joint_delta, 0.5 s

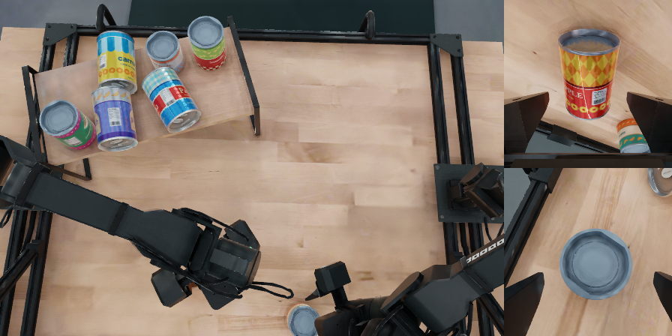R joints 44 99 56 -14 15 21, -251 -137 82, -17 56 -81, 95 32 1, 78. L joints -18 116 90 -52 9 36, -166 59 91, -22 -13 -97, 55 -83 -1, 79. Camera -154 -8 846, 24 0 -97, 3 -100 0

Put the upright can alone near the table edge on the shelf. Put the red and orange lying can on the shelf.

R483595490612488488501 L490558455601494497501
